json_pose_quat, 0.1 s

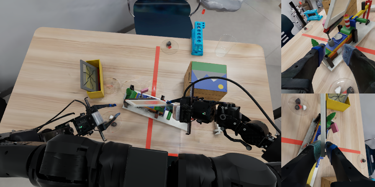R 231 -40 217, 25 80 -55, 87 7 49, 6. L 210 142 161, 60 -77 -19, -78 -53 -34, 27. Camera -6 22 863, 38 5 -92, 13 -99 0
{"right": {"position": [0.231, -0.040, 0.217], "rotation": [0.148, -0.514, -0.715, -0.451], "gripper": 0.006}, "left": {"position": [0.210, 0.142, 0.161], "rotation": [0.176, 0.624, -0.453, 0.612], "gripper": 0.027}}

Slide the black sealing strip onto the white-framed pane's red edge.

{"right": {"position": [0.236, -0.021, 0.224], "rotation": [0.155, -0.565, -0.699, -0.411], "gripper": 0.000}, "left": {"position": [0.201, 0.145, 0.153], "rotation": [0.185, 0.683, -0.408, 0.577], "gripper": 0.028}}
